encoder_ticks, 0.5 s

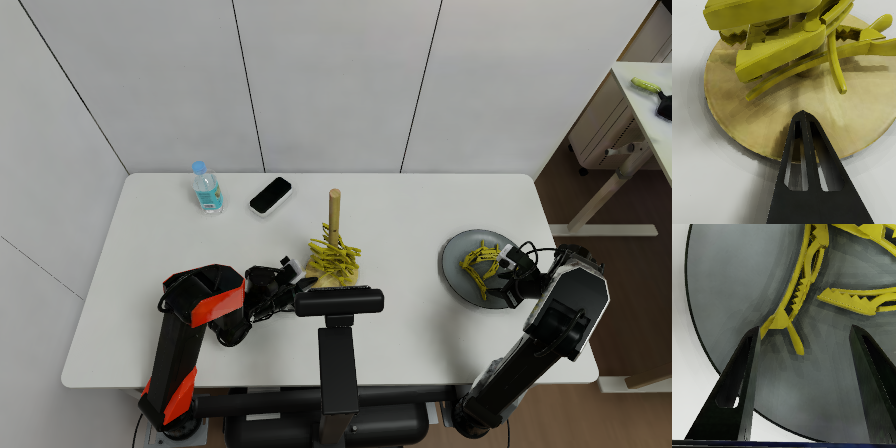R joints -37 97 -55 40 40 -81, 260 -406 48, 42 43 -80, 71 -71 -1, 48. L joints -43 118 -18 -82 -12 8, 285 36 15, 54 -76 -37, -82 -57 -2, 0. Camera -151 5 953, 54 -2 -84, -1 -100 2
1627,3152,1418,2499,2502,1123,48,1555,3392,1845,1111,1913,2138,0

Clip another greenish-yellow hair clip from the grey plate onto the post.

1628,3155,1436,2482,2499,1122,49,1556,3404,1853,1141,1913,2136,0
